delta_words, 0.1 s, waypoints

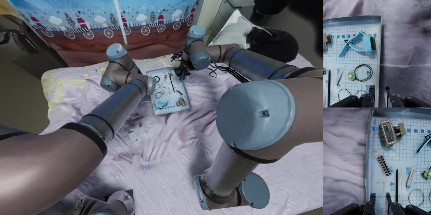R 136 658 515, -7 100 -4, -98 -8 -19, 19. L -101 654 430, 29 96 5, -94 30 -19, 19. Camera 785, 0 91 41, 100 0 0

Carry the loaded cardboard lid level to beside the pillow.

R right 44 up 7 near 27 tipnear 1 tipleft 3 close 1 L right 0 tipaway 0 close 1
